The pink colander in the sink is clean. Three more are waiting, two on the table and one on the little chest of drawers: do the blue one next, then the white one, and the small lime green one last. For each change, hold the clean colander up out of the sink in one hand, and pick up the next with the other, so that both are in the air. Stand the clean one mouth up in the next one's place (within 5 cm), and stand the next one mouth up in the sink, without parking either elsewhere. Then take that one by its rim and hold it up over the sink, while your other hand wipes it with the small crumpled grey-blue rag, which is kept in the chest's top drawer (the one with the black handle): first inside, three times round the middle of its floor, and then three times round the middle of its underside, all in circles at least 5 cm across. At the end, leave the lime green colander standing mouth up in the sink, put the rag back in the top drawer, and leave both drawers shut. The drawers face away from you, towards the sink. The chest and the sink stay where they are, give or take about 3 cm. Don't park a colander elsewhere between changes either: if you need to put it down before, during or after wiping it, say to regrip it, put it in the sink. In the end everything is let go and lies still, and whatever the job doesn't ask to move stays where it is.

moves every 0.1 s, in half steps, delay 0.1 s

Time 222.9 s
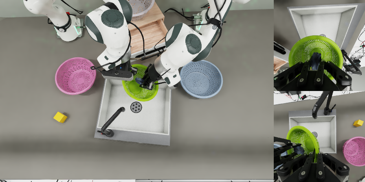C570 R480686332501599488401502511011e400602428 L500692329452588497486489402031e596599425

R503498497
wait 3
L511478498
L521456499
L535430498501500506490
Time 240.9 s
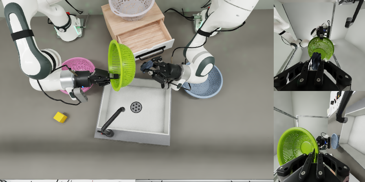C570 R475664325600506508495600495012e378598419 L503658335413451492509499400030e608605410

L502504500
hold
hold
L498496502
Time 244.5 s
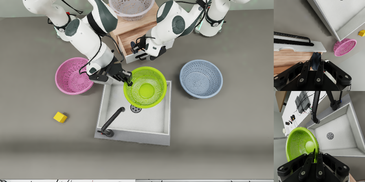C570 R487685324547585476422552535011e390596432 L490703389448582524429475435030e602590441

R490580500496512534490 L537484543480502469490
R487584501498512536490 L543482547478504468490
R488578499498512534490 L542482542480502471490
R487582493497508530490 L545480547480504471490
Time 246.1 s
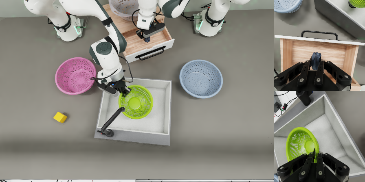C570 R475729324514595474417526550011e407608425 L509714413501600502412502453030e605587452

R515558487496490499490 L485570493495496503490
R517560487496490499490 L483550492495496503490
R517562487496490499490 L485530493493494503490
R518546486494490499490 L488512491493494503490
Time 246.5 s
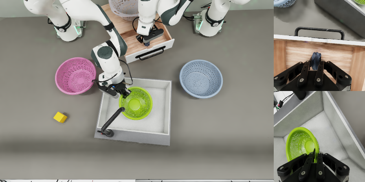C570 R475736324515595474418526550011e409611423 L509724414501600503411502454030e600589447

R517536489496490501490 L488506489493494503490
R514530493498490502490 L490508491493496503533
R513528495497490503490 L490510491493496503534
R513528495497490503490 L490512491493496503534
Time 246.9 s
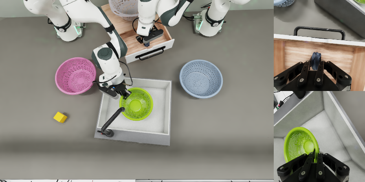C570 R475738324516595473418528550011e410613422 L509725414501600502412502453034e599590447

R513528495497490503490 L490514491495494503526
R513528495500492502540 L490512491495494503513
R513524495500494502540 L488510491493494503500
R512514494500496502540 L490488490493494503500
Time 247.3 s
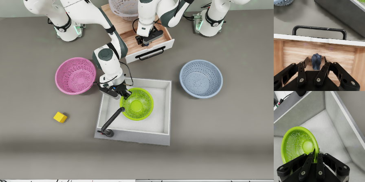C570 R476740324516595473416527547018e411614422 L509726414501600503412502453064e599590446

R508498492498498500534 L490468490493496503500
R505482489498500498521 L490436490493496503500
R499474494498502498508 L490406490493496503500
R494478499 L492400492496496501500
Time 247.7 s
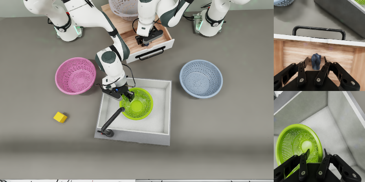C570 R478744323515595473415527545059e413617420 L508724413501600502412502453064e600590447

R493484505 L493398496496496501500
R490488508 L493408503
R491492510 L493420505
R489496512 L493432505
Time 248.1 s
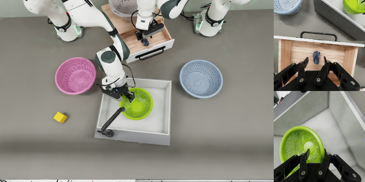C570 R478742321516595472415528546059e412616420 L508712412502600499412501453064e604588452

R489498512 L491442504
R491500512 L491450504
R496500509 L491456504
R499500506 L491458504
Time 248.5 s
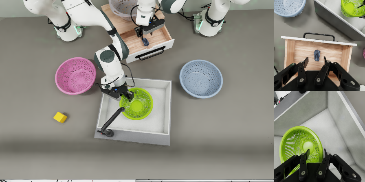C570 R477741322516595473416527546059e412615421 L508706412502600499412501452064e607587454

L491460504
L491458504
L491458504
L491464502
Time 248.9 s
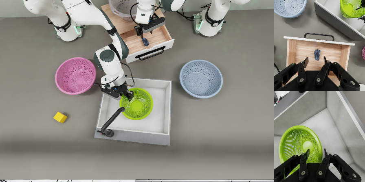C570 R477741323516595473415527546059e412615421 L508703412502600499412501452064e608586455

L491470502
L493474505
L493478505
L493478505
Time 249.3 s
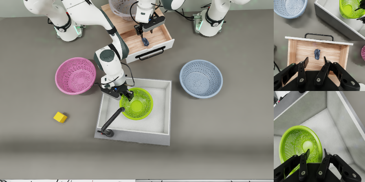C570 R477741323516595473415527546059e412615421 L508702412502600499412501452064e609586455

L493480503
L496486501
L498492500
hold
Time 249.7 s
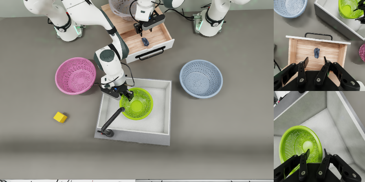C570 R477741323516595473416527546059e412615421 L507699413501600500412500452064e609586456

hold
L500504500
L500504500
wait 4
L500504500
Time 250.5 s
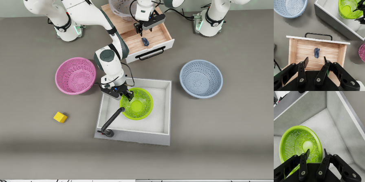C570 R477741323516595473416527546059e412615421 L507699413500600500412500452064e610586456

L500504500
R497478503 L501502494503508505460
R493454511 L503500486503516507460
R487426520 L505498477504526511460
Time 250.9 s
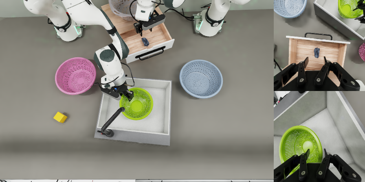C570 R477741323515595473416527546059e411614422 L507699413500600501411500454055e610586456

R483404529 L505496470503532515460
R477404536 L507494471501530515469
R465404537502498500530 L511494470500530516476
R455406537502498500530 L513492470500532516491
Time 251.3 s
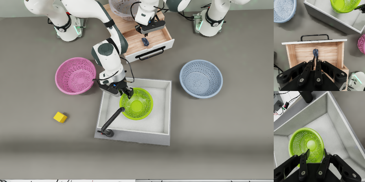C570 R477731324515595472416528546059e409610425 L507699409495600505406497467008e610586455

R451412534502498500528 L515490471500532516500
R444414530500498500514 L517490469498530516500
R438414529 L517492471498530516500
R434416528 L517494471498530516500
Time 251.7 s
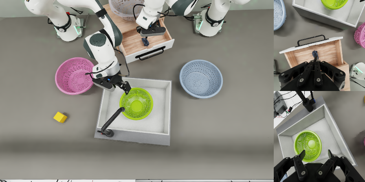C570 R471716326515595472416527546089e400601431 L508698405489599510402490485000e611586455

R449438525 L515496479497520512500
R448438523 L515498479497520512500
R442436520 L515498479497522512500
R435430516 L516500477499528514500
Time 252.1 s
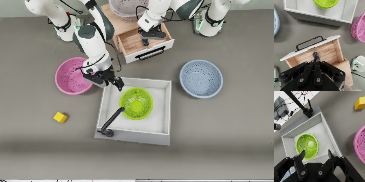C570 R463707328515595472416527547089e392596434 L509698402484598513401484499000e612586454

R447440517 L515500479497520512500
R445434518 L516504477499522512500
R443432518 L516506477499524512500
R435424516 L516508475501528513500
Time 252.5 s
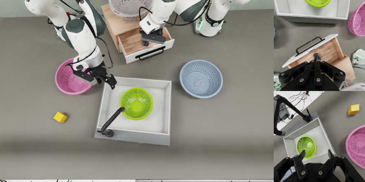C570 R455698328515595472416527547089e383592437 L510698400480597517403478512000e612586454

R447438515 L515510479500520508500
R449438515 L516514475502526511500
R447440515 L514520473503536513500
R460454512 L518524467504544517500
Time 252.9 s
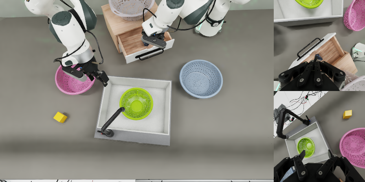C570 R448690328515595473416527547089e376590440 L512698397477595520407473523000e613586453

R475468511 L517528461506548518500
R487480511 L516528458506548518500
R494490509 L510526457508548518500
R496492507 L506526456508548518500
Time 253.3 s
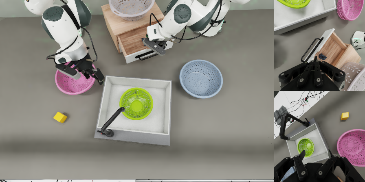C570 R443686329515595473416527548089e371588442 L516702393474592529420462547000e611587448

R497490505 L506526456508550518500
R499490506 L506526456508550518500
R499490506 L506526456508550518500
R499492506 L506528456508550520500
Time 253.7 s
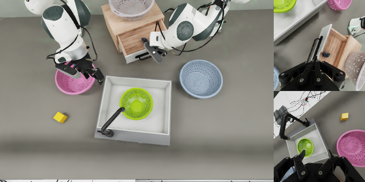C570 R443685329515595473416527547089e370588443 L519706389474588540440453565000e607589441

R500496502 L506528454508548520500
L505550458508544518500
L505572462507538514500
R501504496 L500588471506524510500
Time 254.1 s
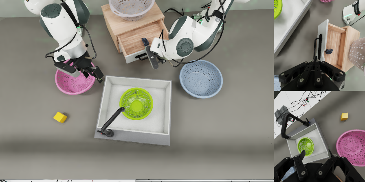C570 R443684330516595472416527546089e369588443 L521710384477584549463446576000e602593433

R501502496 L497594479503514503500
R501502496 L484566507
R501502494 L473538529
R501502494 L461512555
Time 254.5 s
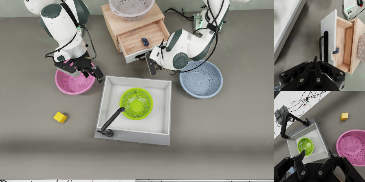C570 R443684330516595472416527546089e369588443 L521722384479582553471443577000e598598425

R501502496 L456500574
R501502496 L470498567
R501502496 L474496578498494498500
R501504496 L477494585498492498500
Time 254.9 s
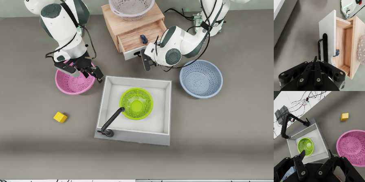C570 R443684330516595472415528546089e369588443 L515724391479582554474443578000e596598427

R503504497 L481494574498492498500
R502504498 L479494581498492498500
R502502498 L476496587498492498500
R502502498 L483496574499494496500
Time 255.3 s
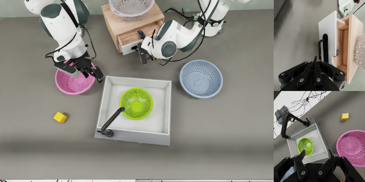C570 R443684330516595472415528545089e369588443 L510724402479581554474442577000e596597430

R503502497 L480496580499494496500
R501502496 L477494583497494495500
L482494570497492497500
L482494570497492497500
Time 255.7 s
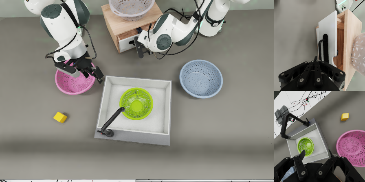C570 R443685330516595472415527545089e369588443 L506724412479581555474441577000e595595433

L485492568497492497500
L489492559497492497500
L490492551497494497500
L492492543497494497500
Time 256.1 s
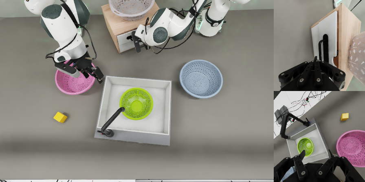C570 R443685330516595472415527545089e369588443 L502724421479581555474441577000e595594436

L495492540497494497500
L495492538498492498500
L495492538497492497500
L497492532499494496500
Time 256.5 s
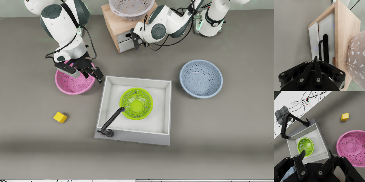C570 R443685329516595472415528545089e369588443 L501724425478581554474442577000e594594438

L499490533499494496500
L499490533499496496500
L499490533
L508478512
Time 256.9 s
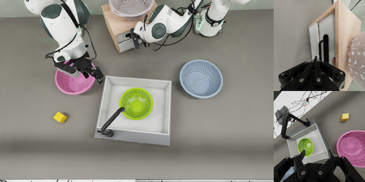C570 R443685329516595472415528545089e369588443 L501724425478581554473442577000e595594438

L516464491497496495500
L525444471497496495540
L533428452495498495540
L542422432493498494540
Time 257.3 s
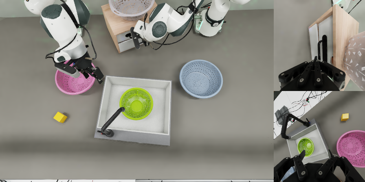C570 R443685329516595472415528545089e369588443 L501721424477581553472442577007e596593439

L538440439493500494540
L533436446494500492540
L529436455494500492531
L524436458494500492519
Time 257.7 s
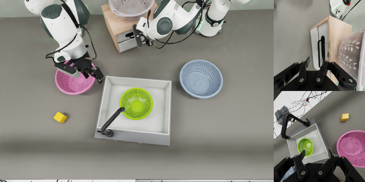C570 R443685329516595472415528545089e369588443 L504710418477582552472443577059e602590443

L523440460492498492505
L525452463492498492500
L524462465494498490500
L524470466494500490500
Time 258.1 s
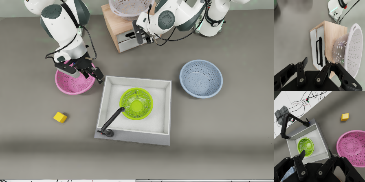C570 R443685329516595472415527546089e369588443 L505701416477583551472444578071e605588445

L522474466494500490500
L520478466494498492500
L520480466494498492500
L522480466494498492500
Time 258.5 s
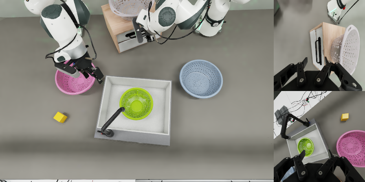C570 R443685329516595472415527546089e369588443 L505698416477583551472444578071e606588446

L524480466494498490500
L524482468494498490500
L521488470494498490500
L521494470494498492500
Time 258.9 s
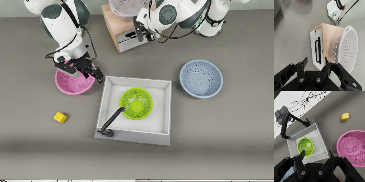C570 R443685329516595472415527546089e369588443 L505695415477583551472444578071e607588447

L521498472494498492500
L521500472495498493500
L521500472495498493500
L518498475495500493500
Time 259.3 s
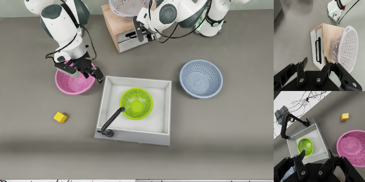C570 R443685329516595472415527546089e369588443 L506694414478584550471445579071e607587447

L510498484
L503498495
hold
hold
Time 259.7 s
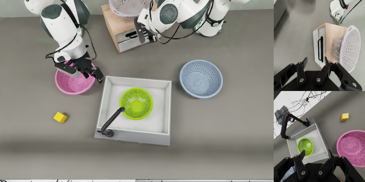C570 R443685329516595472415527546089e369588443 L508694411480585549470447580071e608587447

L497502503
L498502502
L498502502
L498502502
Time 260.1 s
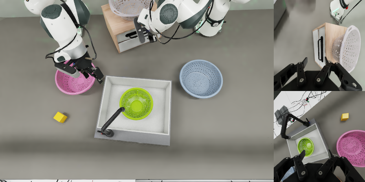C570 R443685329516595472415527546089e369588443 L508694411480585549470448580071e608587447

L498502502
hold
hold
hold
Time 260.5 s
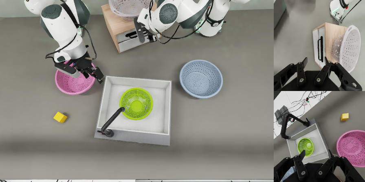C570 R443685329516595472415527546089e369588443 L508694411480585549470448580071e608587447

hold
hold
hold
hold
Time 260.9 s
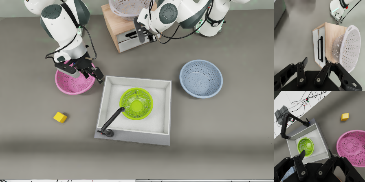C570 R443685329516595472415527546089e369588443 L508694411480585549470448580071e608587447

done
